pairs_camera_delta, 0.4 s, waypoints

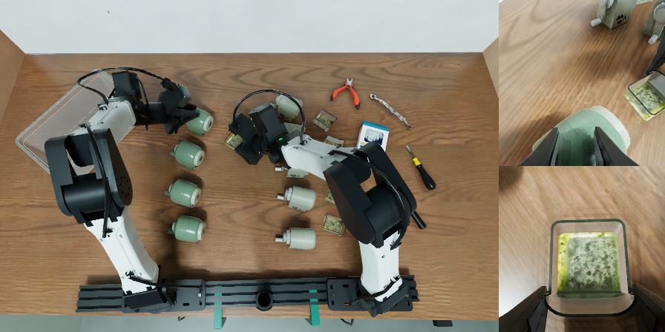R -20 -65 847, -51 -6 86, 58 -76 29, 54. L -159 -157 811, 79 -17 59, 42 84 -33, 24. Camera 795, -1 -35 -94

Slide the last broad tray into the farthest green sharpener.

R: position x=-5 y=-13 z=-14 rotation rx=+0.7 ry=-0.3 rz=+0.7 grip=-11 | L: position x=-3 y=+1 z=+5 rotation rx=-1.0 ry=-0.7 rz=-0.7 grip=+1
